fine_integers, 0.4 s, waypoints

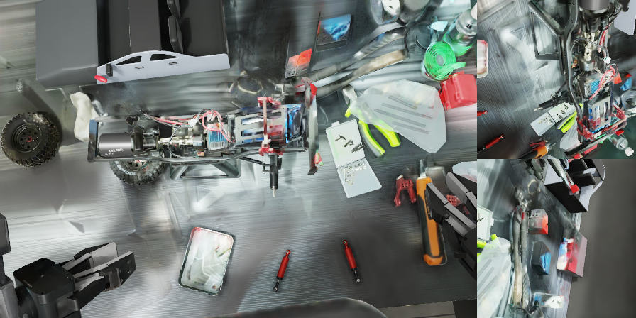R 231 -271 177, 84 33 -43, 36 -93 -1, 25. L 185 179 198, 37 -68 -63, -42 -73 54, 33. Camera 144 -24 852, 24 4 -97, -10 -99 -7
23117,-27126,17718,-24523,-4544,-15474,2474,18550,17867,19833,23209,-3558,6688,3307

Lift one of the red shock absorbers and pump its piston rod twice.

22218,-22801,14768,-22869,-5228,-16514,2412,16985,4764,12098,25443,-4923,1077,3238
